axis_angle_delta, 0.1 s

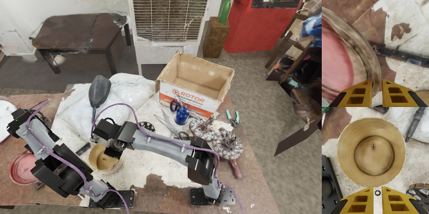R 177 215 183, 11 42 -90, 94 -33 -4, 5. L 176 501 176, -12 27 -96, 81 -52 -25, 8. Camera -83 20 899, 56 -2 -83, -2 -100 1

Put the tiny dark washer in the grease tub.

right position: 0.9 4.3 -0.8; rotation: 0.65 -0.72 -0.24 4.2; gripper: 0.0
left gripper: 0.0
